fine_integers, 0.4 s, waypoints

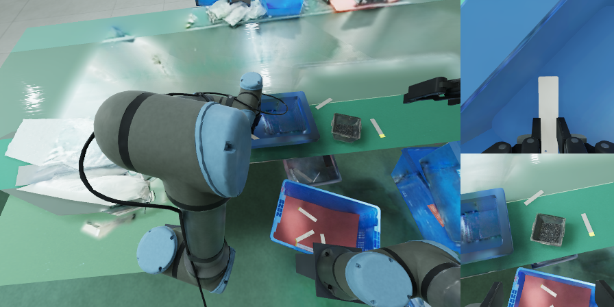R 374 -337 437, 48 1 -88, 2 -100 -1, 88. L 518 61 27, 0 0 -100, 84 -54 0, 18. Camera 23 44 797, 44 11 -89, 12 -99 -7
37425,-33661,43657,-30325,-220,-7820,8760,51834,6074,2704,27519,15110,-41,1817

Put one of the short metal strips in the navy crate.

37426,-33662,43660,-30325,-220,-7821,8760,51756,6068,2199,27588,15148,3,3317
